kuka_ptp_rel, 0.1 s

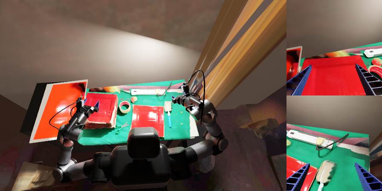R joints -37 -73 -22 -123 -80 92 -63, 441 -298 214, 77 24 -59, 26 -96 -6, 93. L joints 1 61 43 -134 73 61 75, 441 330 203, 92 -27 -28, -27 -96 5, 94. Camera -83 -23 1159, 49 -2 -87, -6 -100 -1

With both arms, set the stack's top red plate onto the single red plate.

R: PTP_REL {A1 -2.87, A2 -1.62, A3 4.13, A4 0.52, A5 -1.62, A6 -1.06, A7 2.92}
R: GRIP(80.1)
L: PTP_REL {A1 -0.16, A2 0.63, A3 0.09, A4 1.67, A5 1.90, A6 0.40, A7 0.38}
L: GRIP(81.6)
